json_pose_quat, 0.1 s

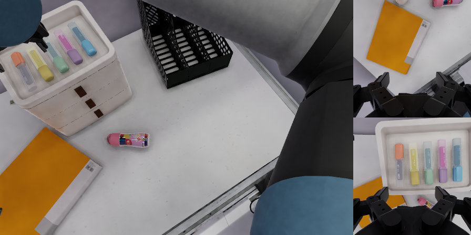R 563 125 349, 18 1 -98, 2 -100 -1, 85. L 330 307 324, -2 1 -100, -65 -76 0, 85. Camera 152 7 744, 30 -20 -93, -53 -85 1
{"right": {"position": [0.563, 0.125, 0.349], "rotation": [0.004, -0.996, -0.012, -0.089], "gripper": 0.085}, "left": {"position": [0.330, 0.307, 0.324], "rotation": [0.002, -0.939, 0.345, 0.011], "gripper": 0.085}}

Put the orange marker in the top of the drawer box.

{"done": true}
